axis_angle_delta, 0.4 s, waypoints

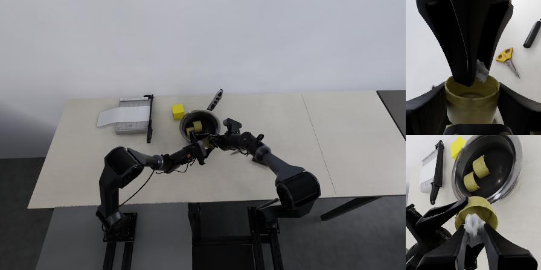R 304 -105 177, 47 55 -69, 2 -79 -61, 22. L 320 -87 153, 55 -80 -24, -66 -25 -71, 61. Camera -191 -31 1031, 53 -3 -85, -5 -100 0

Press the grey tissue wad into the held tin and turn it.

right position: 1.5 1.4 -2.2; rotation: -0.55 -0.79 0.28 2.0; gripper: 0.0
left position: 0.0 0.0 0.0; rotation: 0.15 0.96 0.22 0.1; gripper: 2.1
